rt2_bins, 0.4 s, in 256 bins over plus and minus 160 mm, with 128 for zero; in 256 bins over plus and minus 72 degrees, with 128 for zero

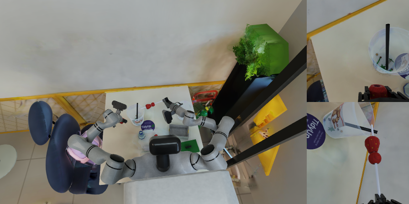R 497 -74 221, 75 36 -55, 49 25 83, 5. L 384 251 187, 37 -3 -93, -43 -89 -14, 40. Camera -148 41 1277, 52 -3 -85, -9 -100 -2

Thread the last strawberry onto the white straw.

0 128 128 128 128 128 128 255 168 78 139 133 131 71 255
